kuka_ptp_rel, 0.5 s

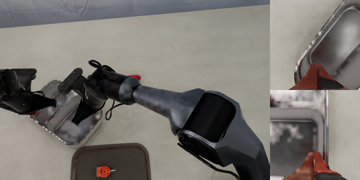R joints 49 127 -96 3 44 -2, 330 93 52, 21 25 -95, 76 -65 0, 0. L joints -8 103 -58 -1 43 1, 337 260 51, 14 -1 -99, -10 -99 0, 0. Camera -12 -3 729, 49 -6 -87, -12 -99 0

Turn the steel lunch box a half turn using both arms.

R: PTP_REL {A1 -1.69, A2 7.23, A3 -11.99, A4 -0.33, A5 0.42, A6 0.57}
L: PTP_REL {A1 -3.53, A2 -5.85, A3 7.54, A4 0.23, A5 0.44, A6 -0.37}
